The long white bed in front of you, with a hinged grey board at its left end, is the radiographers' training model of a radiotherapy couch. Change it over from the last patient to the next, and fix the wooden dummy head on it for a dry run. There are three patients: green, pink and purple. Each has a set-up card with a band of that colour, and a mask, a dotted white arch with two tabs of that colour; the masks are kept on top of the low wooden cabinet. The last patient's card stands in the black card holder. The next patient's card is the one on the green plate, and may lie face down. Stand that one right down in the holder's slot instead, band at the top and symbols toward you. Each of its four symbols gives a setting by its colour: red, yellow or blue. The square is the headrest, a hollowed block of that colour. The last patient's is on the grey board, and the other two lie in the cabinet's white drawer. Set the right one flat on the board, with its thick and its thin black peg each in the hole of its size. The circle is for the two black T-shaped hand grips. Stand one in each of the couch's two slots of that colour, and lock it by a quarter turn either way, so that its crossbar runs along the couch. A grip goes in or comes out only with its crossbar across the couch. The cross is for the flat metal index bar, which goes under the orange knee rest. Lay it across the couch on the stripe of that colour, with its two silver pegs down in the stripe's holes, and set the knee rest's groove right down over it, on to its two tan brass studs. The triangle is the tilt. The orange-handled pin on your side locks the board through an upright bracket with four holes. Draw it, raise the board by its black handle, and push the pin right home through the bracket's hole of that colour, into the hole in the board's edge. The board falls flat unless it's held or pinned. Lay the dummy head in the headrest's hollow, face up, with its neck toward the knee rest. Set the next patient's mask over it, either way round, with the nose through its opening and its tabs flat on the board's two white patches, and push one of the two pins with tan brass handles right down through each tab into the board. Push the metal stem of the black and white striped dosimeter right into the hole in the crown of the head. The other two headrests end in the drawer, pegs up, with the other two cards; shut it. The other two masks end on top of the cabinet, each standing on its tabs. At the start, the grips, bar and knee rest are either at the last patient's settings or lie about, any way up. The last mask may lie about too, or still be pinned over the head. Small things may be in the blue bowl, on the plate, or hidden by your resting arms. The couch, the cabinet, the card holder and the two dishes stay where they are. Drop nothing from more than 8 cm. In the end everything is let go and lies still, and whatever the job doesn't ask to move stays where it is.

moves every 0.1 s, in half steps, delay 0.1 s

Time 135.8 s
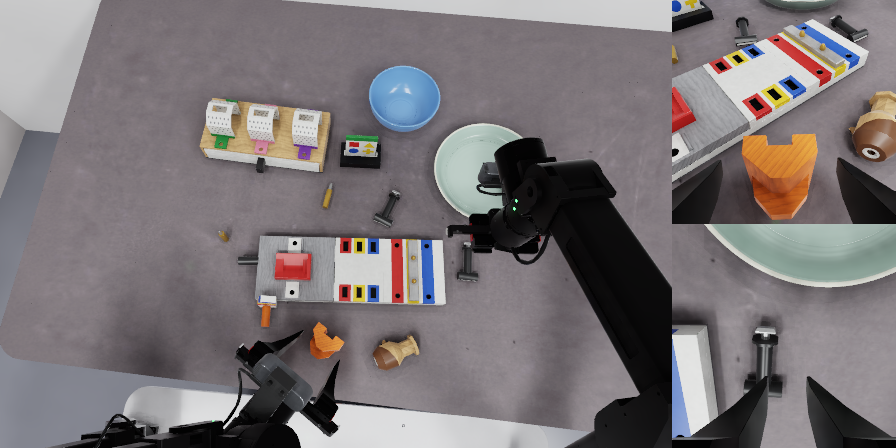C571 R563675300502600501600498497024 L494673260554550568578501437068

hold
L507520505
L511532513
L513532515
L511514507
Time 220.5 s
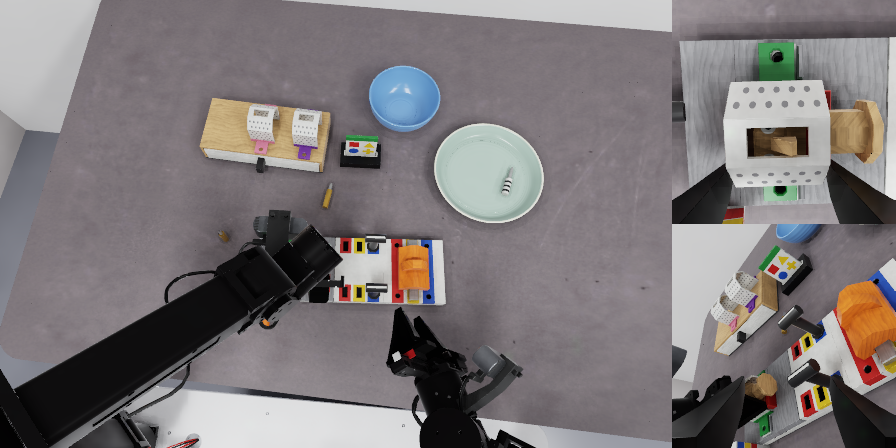C571 R526656269475538589561578484052 L481681287502596526600499495056

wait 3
L500478496
L499458494
L501444492
L499444490
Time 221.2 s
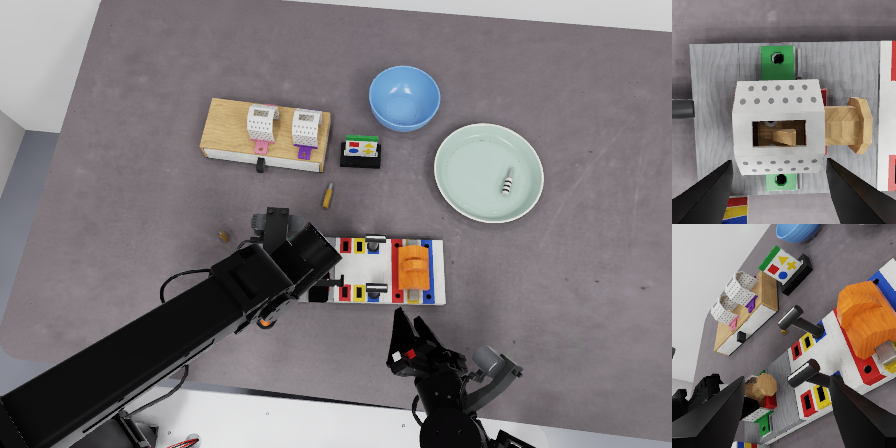C571 R526656269475538589561578484052 L482677287503596527600499494056

L468446507498498502469
L442444523498496502469
L429464534498496500482
L435486534
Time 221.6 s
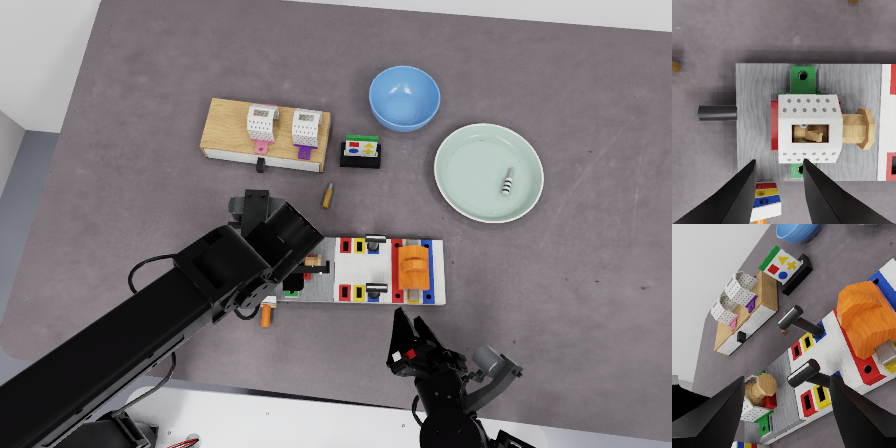C571 R526656269475538589561578484052 L474666290501596527600499497027

L447500531
L451506532
L449510537500502500500
L451510536
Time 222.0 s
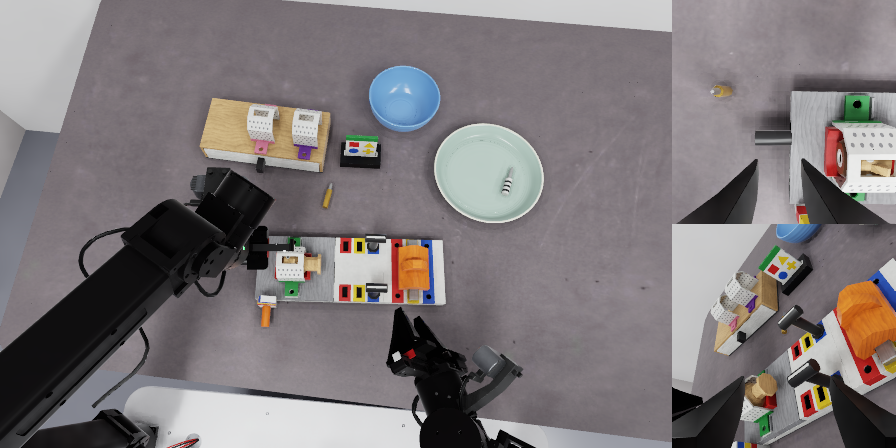C571 R526656269475538589561578484052 L462666297501597526600500499025

L462518529
L472524523
L480524520500502498500
L485518517
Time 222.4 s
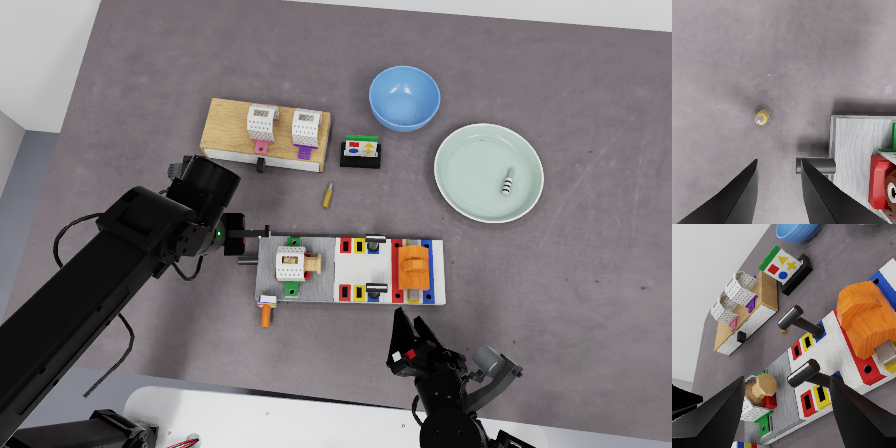C571 R526656269475538589561578484052 L454670302500597526600501499025

L489514515
L493512511
L497508506
L500510504
